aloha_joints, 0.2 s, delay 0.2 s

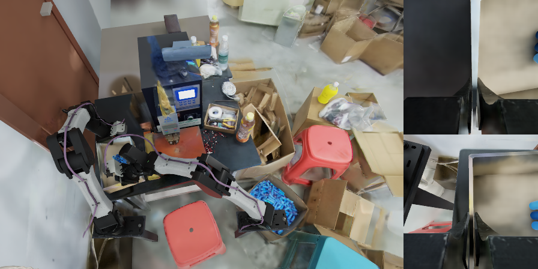R joints 66 139 110 -12 -34 -23, 169 292 63, -26 80 -54, 96 28 -5, 5. L joints 17 125 98 -69 20 102, 389 389 39, 1 -36 -93, -100 -9 3, 5. Camera -116 -46 951, 50 -1 -87, -4 -100 -1
[0.292, 2.178, 1.705, -1.203, 0.352, 1.780, 0.06, 1.152, 2.422, 1.926, -0.214, -0.596, -0.396, 0.06]

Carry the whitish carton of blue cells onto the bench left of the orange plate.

[0.289, 2.202, 1.713, -1.177, 0.343, 1.808, 0.00, 1.154, 2.471, 1.924, -0.113, -0.548, -0.377, 0.00]
